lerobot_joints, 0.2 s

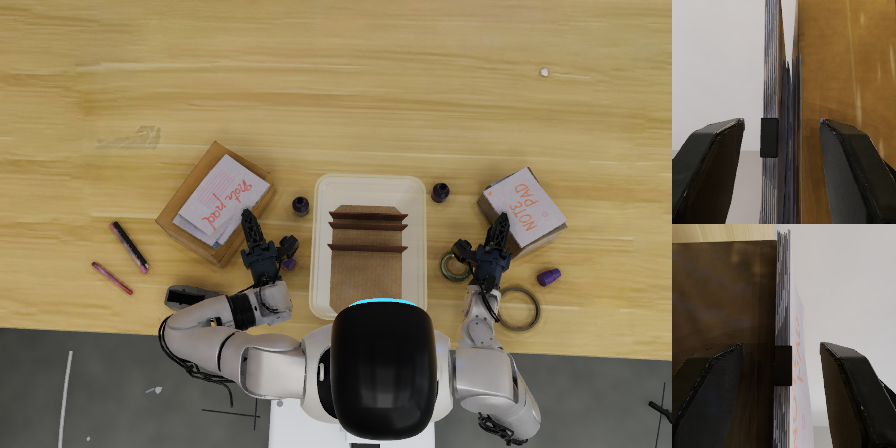R joints 21 -28 23 -19 -63 40 -12, 293 -236 92, 96 -27 -1, 1 -1 100, 32. L joints -20 57 -69 -32 -40 76 91, 280 230 109, 94 35 -1, -1 -1 -100, 32. Camera -42 50 1091, 30 2 -95, 3 -100 -1
{"right_j1.pos": 20.9, "right_j2.pos": -28.0, "right_j3.pos": 23.0, "right_j4.pos": -18.5, "right_j5.pos": -63.3, "right_j6.pos": 39.6, "right_j7.pos": -12.0, "right_grip.pos": 39, "left_j1.pos": -19.9, "left_j2.pos": 56.6, "left_j3.pos": -69.0, "left_j4.pos": -32.2, "left_j5.pos": -39.8, "left_j6.pos": 76.1, "left_j7.pos": 90.6, "left_grip.pos": 38}

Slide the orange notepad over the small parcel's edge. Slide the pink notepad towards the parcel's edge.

{"right_j1.pos": 20.9, "right_j2.pos": -28.0, "right_j3.pos": 23.0, "right_j4.pos": -18.5, "right_j5.pos": -63.3, "right_j6.pos": 39.6, "right_j7.pos": -12.0, "right_grip.pos": 38, "left_j1.pos": -19.9, "left_j2.pos": 56.6, "left_j3.pos": -69.1, "left_j4.pos": -32.2, "left_j5.pos": -39.8, "left_j6.pos": 76.0, "left_j7.pos": 90.6, "left_grip.pos": 38}
